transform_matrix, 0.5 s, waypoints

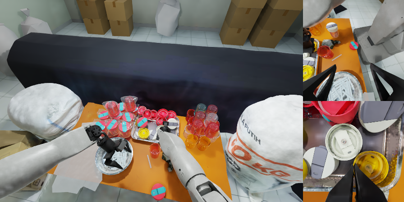R 616 -26 32, 33 -6 -94, -17 -99 0, 3. L 390 196 254, -34 -65 -67, -92 36 12, 89. Base. Camera 158 60 965, 66 1 -75, 0 -100 0
right matrix: 0.927 -0.171 0.334 0.616 -0.161 -0.985 -0.056 -0.026 0.339 -0.002 -0.941 0.032; gripper: 0.003
left matrix: -0.162 -0.925 -0.344 0.390 -0.664 0.360 -0.655 0.196 0.730 0.123 -0.673 0.254; gripper: 0.089
base: 0.000 0.000 0.000

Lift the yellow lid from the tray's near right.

right matrix: 0.909 -0.153 0.387 0.612 -0.153 -0.988 -0.031 -0.027 0.387 -0.031 -0.922 0.104; gripper: 0.000
left matrix: -0.163 -0.924 -0.345 0.390 -0.663 0.362 -0.655 0.196 0.730 0.122 -0.672 0.254; gripper: 0.090
